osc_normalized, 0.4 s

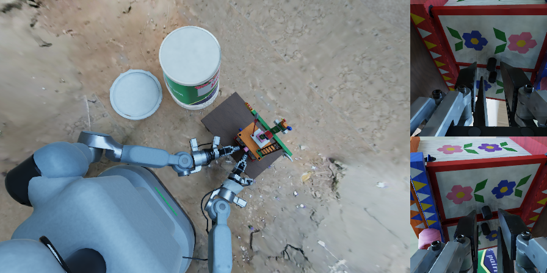R 467 -70 212, 90 36 -24, -22 -9 -97, 24. L 465 -39 209, 87 -42 -24, 22 -10 97, 25. Camera 274 3 1205, 9 11 -99, 77 -64 0

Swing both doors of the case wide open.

[0.001, 0.007, 0.002, 0.002, -0.001, 0.006, 0.61, 0.000, 0.000, 0.000, 0.004, -0.001, 0.002, 0.62]
